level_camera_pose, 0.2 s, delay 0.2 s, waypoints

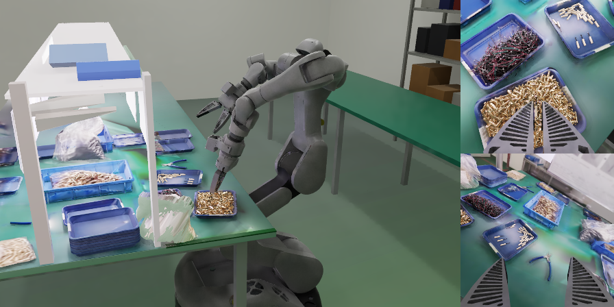R -108 596 2035, -71 64 -28, -61 -37 70, 119. L -62 746 1638, -34 93 16, 43 0 90, 14. Camera 812, 0 34 94, 100 0 0
R473649759429564472439463570119 L484687660466593516543500590014

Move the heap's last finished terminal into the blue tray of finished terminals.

L485687658467593516543500590015
